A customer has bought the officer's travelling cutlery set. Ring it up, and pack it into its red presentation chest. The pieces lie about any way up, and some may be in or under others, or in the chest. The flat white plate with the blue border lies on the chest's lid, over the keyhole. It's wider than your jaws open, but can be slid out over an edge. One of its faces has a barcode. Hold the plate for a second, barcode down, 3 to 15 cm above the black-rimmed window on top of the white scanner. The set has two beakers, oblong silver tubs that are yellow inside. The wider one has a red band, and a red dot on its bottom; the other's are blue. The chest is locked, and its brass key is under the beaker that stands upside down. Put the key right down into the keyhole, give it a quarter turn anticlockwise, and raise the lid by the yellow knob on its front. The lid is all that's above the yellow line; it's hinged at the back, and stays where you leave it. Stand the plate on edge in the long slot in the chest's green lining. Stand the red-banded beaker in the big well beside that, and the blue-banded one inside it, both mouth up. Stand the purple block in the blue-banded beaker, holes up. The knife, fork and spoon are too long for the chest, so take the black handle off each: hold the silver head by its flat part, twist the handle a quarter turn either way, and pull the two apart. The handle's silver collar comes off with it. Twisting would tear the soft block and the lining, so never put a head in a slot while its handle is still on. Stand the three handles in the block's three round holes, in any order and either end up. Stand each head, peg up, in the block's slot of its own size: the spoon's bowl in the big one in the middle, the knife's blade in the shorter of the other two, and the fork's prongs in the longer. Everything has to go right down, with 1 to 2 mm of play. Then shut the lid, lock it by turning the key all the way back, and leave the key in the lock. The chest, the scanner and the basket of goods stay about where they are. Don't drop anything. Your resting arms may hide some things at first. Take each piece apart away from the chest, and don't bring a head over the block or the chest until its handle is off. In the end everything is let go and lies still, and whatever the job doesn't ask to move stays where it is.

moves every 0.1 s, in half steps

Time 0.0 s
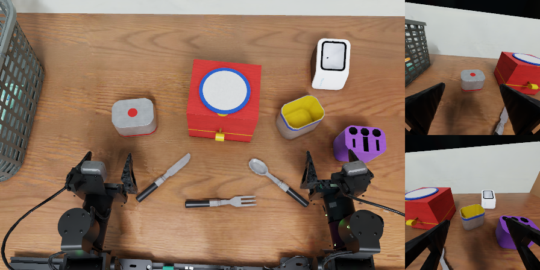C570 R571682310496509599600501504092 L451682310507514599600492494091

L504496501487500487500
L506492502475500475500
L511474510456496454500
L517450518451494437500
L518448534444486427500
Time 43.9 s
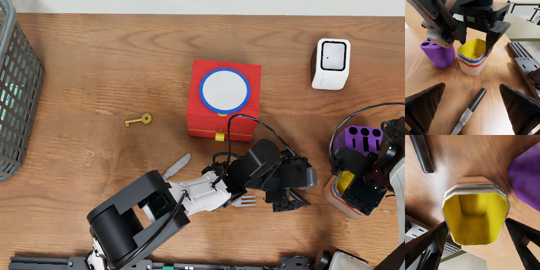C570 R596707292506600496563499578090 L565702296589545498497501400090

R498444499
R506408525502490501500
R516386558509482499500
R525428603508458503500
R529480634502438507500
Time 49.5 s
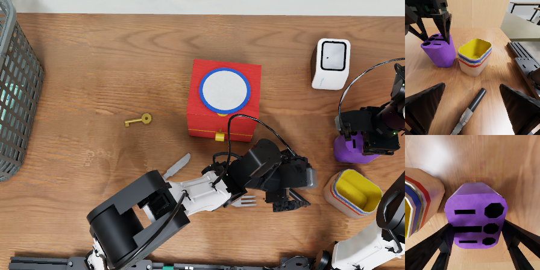C570 R604706323500600500509500600070 L565702296589545498497501400090

R501498498500500500460
R501498498500502500460
R503474499
R503448499
R508412503503514499490
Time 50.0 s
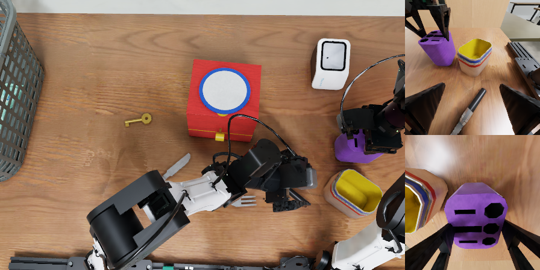C570 R604701322499600498510502599070 L565702296589545498497501400090

R513392506505524497490
R508380475509544497490
R498378442512560496490
R487382405510570495490
R482380395515574492490
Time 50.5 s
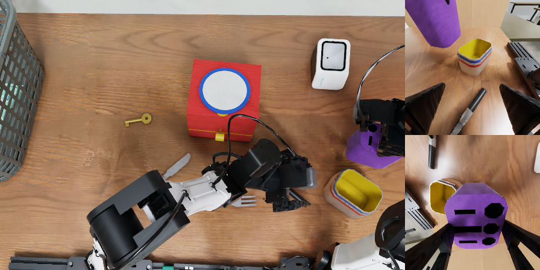C570 R602680313499600499535502594070 L565702296589545498497501400090

R474424388510564495490
R470470382503554499490
R469524397490540505490
R473554417487528508490
R481566443487518506490
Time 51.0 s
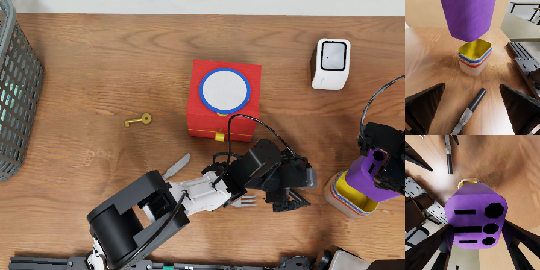C570 R597677294499600499558502582070 L565702296589545498497501400090

R487566462492514504490
R496534482500510500490
R501506492503508499490
R502494494505506497490
R502494494505506497490
R502494494505506497490
R502496494505506497490
R502496494503506497490
R502496494503506497490
R502496494503506499490
R502496494503506499490
R502496494503506497490
R502496494503506497490
R502496494503506499490
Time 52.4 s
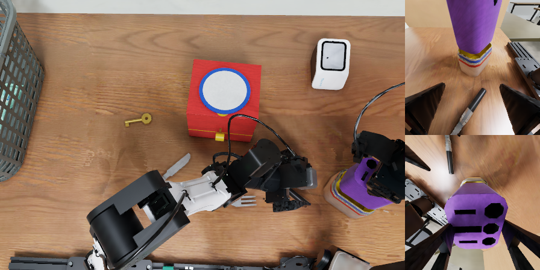C570 R596682293498600497560503580070 L565702296589545498497501400090

R502496494503506499490
R502496494503506497490
R502496494503506497490
R502496494503506497490
R502496494503504499490
R502496494
R502496494
R502496494
R502496494
R502496494
R502496494
R501498496
hold
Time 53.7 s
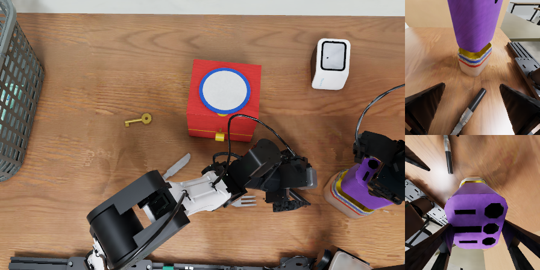C570 R596681292499600499561502579070 L565702296589545498497501400090

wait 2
R499504497502502501490
R496508499504504501490
R496514499
R493520496
R496524494
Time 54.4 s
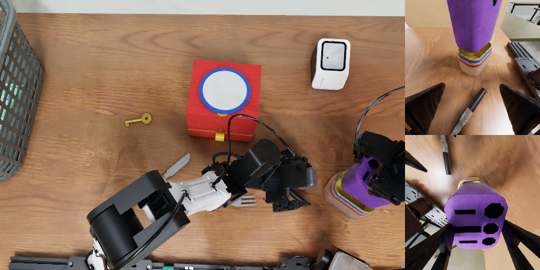C570 R596682292500600501562499578070 L565702296589545498497501400090

R496524494
R496522494
R496522494
R495522496
R495522496
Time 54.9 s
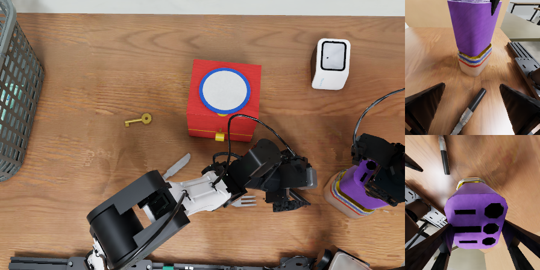C570 R597685292500600501562499578070 L565702296589545498497501400090

R495522496
R494526494
R495530496
R500500500500500500490
hold
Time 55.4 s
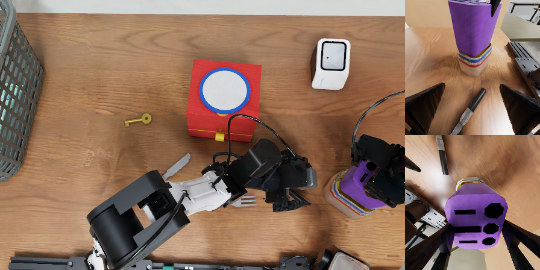C570 R597685292501600503563497578070 L565702296589545498497501400090

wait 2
R504482506503500499490
R507464511505500497490
R503466511501496498490
R497480509493492502490
R494500500489494503490
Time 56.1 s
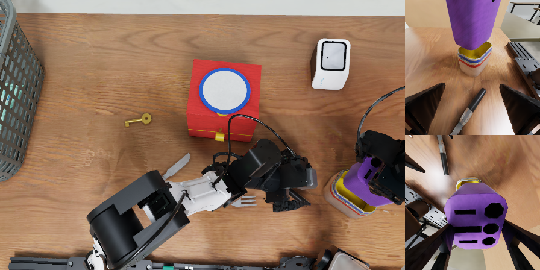C570 R597681293501600503563497578070 L565702296589545498497501400090

R496508499491496503490
R496510494495498503490
R496508494
R496508494
R495508496
R495508496
R495508496
R496508494
R496508494
R496508494
R496508494
R497508495
R497508495
R497508497
R497508497
R497508497
R497508497
R497508497
R497506497
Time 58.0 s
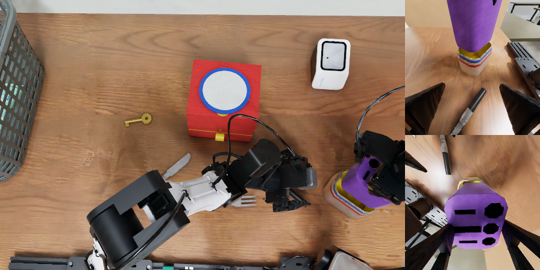C570 R597682293500600501563500578070 L565702296589545498497501400090

hold
hold
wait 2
R494504498497496501490
R491508495497496503490
R489510494496494505490
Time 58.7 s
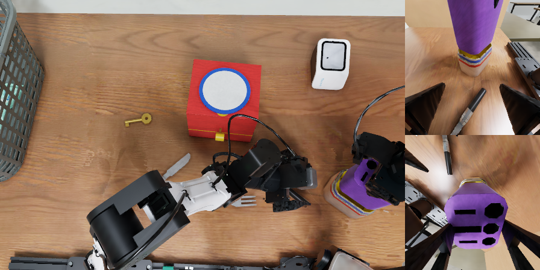C570 R596683292499600499562501579070 L565702296589545498497501400090

R491508495497496503490
R492504497
R494502500
R500504500
R504506499503502499490
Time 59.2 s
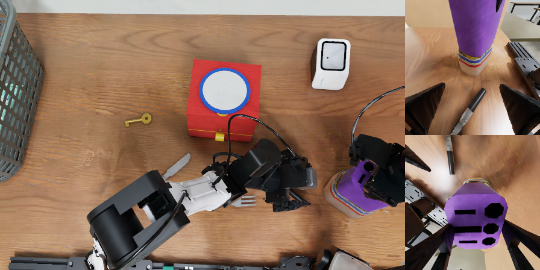C570 R595684291498600497560503580070 L565702296589545498497501400090

R506512500
R506512502
R505512504
R500500500500500500490
hold
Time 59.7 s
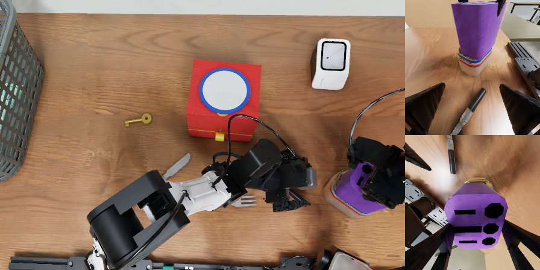C570 R594685291498600497560504580070 L565702296589545498497501400090

hold
R503500503
R512482515506504494490
R520462523513506487490
R518468521510508489490
R515478513508506490490
R509492503502506494490
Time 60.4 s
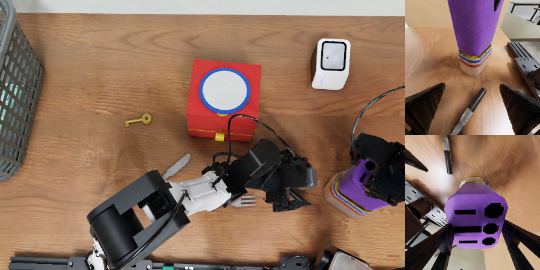C570 R595683292500600499561501579070 L565702296589545498497501400090

R508494503501504496490
R508494503
R508494503
R508494503503504497490
R506494502503504497490
R506494502
R506494502
R506494502
R506494502
R506494502
R506494502
R504494501
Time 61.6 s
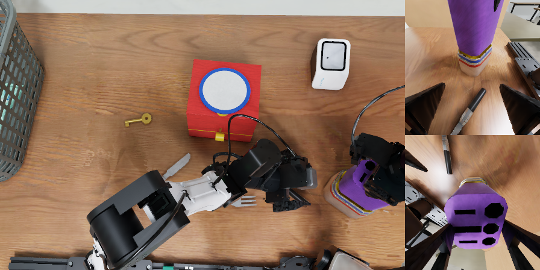C570 R596683292500600499562501578070 L565702296589545498497501400090

R504494501
R504494501
R504494501
R504494501
R503494503
R503494503
R501494503
R501494503
R501494503
R501494503
R501494503
R501494503
R501494503
R501494503
R501496503
R501496503
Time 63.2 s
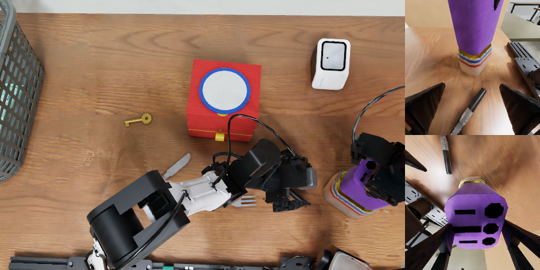C570 R596683292501600499562500578070 L565702296589545498497501400090

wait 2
R502504501499500502490
R503510499
R502514494496500505490
R501520492495500509490
R499524491492500510490
R496528492495498509490
R492530493496496507490
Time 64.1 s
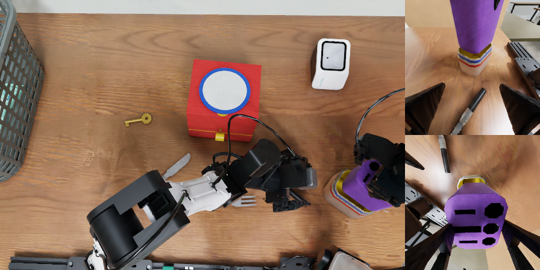C570 R597683292501600500564500577070 L565702296589545498497501400090

R489532494496494507490
R488532492494494506490
R487532494496494505490
R488532492496494507490
R489536490494496506490
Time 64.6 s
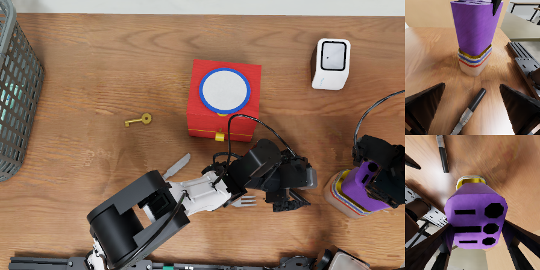C570 R597685291501600500564499577070 L565702296589545498497501400090

R500500500500500500490
hold
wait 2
R503482505503500499490
R505464510
R498470512502494501490
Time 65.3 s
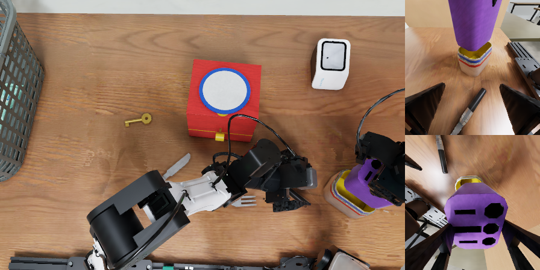C570 R598681293503600504564495577070 L565702296589545498497501400090

R490490511499492504490
R481506506496488507490
R484508505496488507490
R487510500496492507490
R489514494493496508490
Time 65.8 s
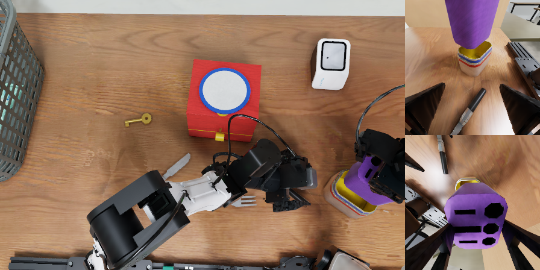C570 R597680293503600503562496579070 L565702296589545498497501400090

R491520491491496508490
R490518492493496508490
R490518492493496508490
R490518492493496508490
R490518492493496508490
R490518492493498508490
R490518492494498506490
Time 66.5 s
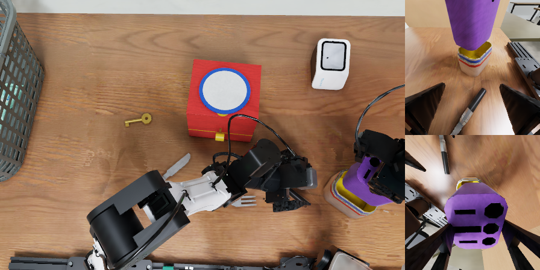C570 R597681293501600502561497579070 L565702296589545498497501400090

R492514493494498504490
R492510493496498505490
R494510494
R493510496
R493510496
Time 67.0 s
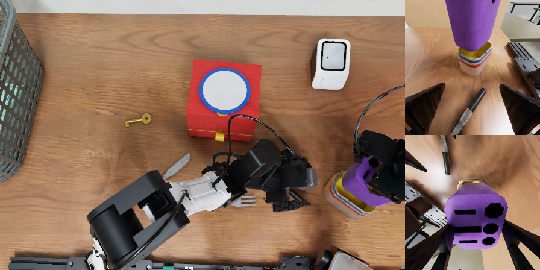C570 R596681293501600502561498580070 L565702296589545498497501400090

R494510494
R494510494
R494510494
R494510494
R494510494
R494510494
R495508496
R497506497
hold
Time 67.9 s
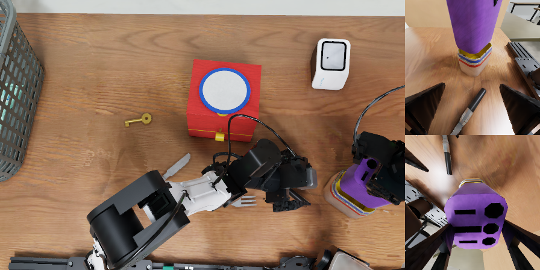C570 R596682293499600501560500580070 L565702296589545498497501400090

hold
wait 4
R501504498499502497490
R504508495499504497490
R504512495
R505512497
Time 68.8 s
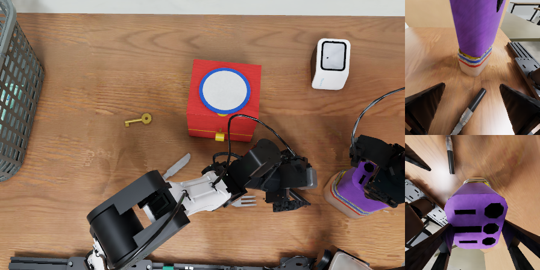C570 R595684291498600498560503580070 L565702296589545498497501400090

R506510502504502495490
R504508506504502495490
R505510504504502495490
R507514504504504495490
R500500500500500500490
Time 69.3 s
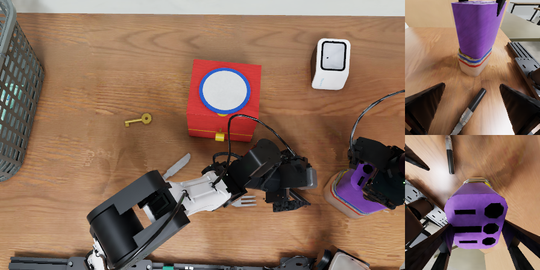C570 R595685291498600499560502580070 L565702296589545498497501400090

hold
R501498503
R503498505
R501492503505502497490
R500488500508504496490
R503486503508504494490
R506486506511506493490
R508488509509506492490
R508490507509506492490
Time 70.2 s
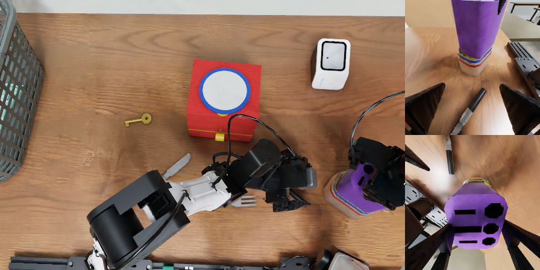C570 R595684290499600501561500579070 L565702296589545498497501400090

R508492507506504494490
R506494506506504496490
R506494506504504495490
R506494506504504495490
R506494506504504495490
R506494506504504495490
R506494506504502495490
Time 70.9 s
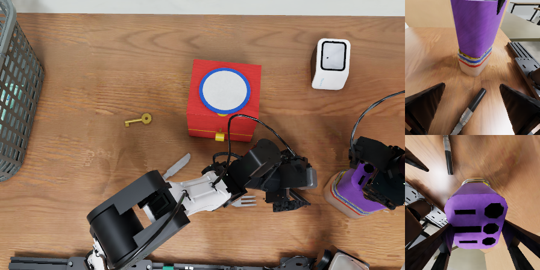C570 R595684291500600501561499579070 L565702296589545498497501400090

R507494504
R505494504
R505494504
R505494504
R505494504
R505494504
R503494503
R503494503
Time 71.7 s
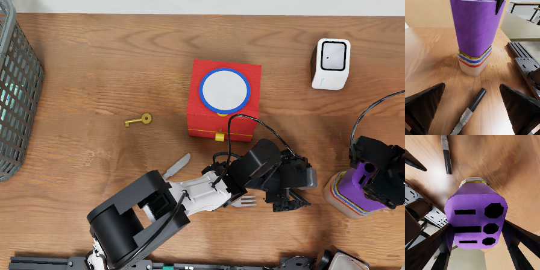C570 R595684291501600502562498579070 L565702296589545498497501400090

R501494503
R501494503
R501496503
R501496503
R501494503
R502494501
R502496501
R502494501
R502494501
R502494501
R502494501
R502494501
R502496501
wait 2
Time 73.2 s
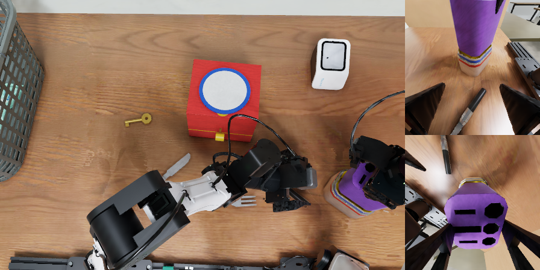C570 R595684291501600502562497579070 L565702296589545498497501400090

hold
R503502505499500502490
R502506507
R504508508
R504510508497500503490
R503512505494500504490
R500516506492500506490
R500514506492500506490
